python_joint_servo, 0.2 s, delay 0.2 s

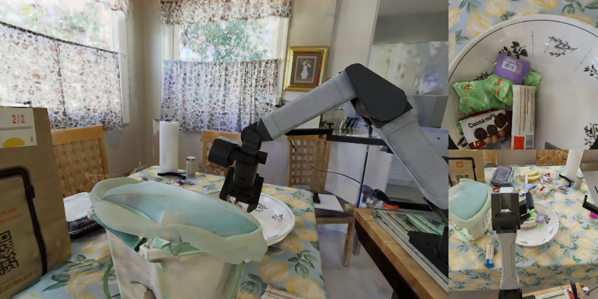R joints -8 132 98 -44 34 85, 464 -128 94, 9 -58 -81, -98 7 -16, 56. Camera 423 456 405, 14 -97 -22, -99 -16 5
arm.servo_j([-0.148, 2.297, 1.705, -0.770, 0.593, 1.483])
arm.gripper.move(0.056)

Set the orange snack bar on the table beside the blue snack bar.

arm.servo_j([-0.207, 2.356, 1.648, -0.592, 0.579, 1.406])
arm.gripper.move(0.055)
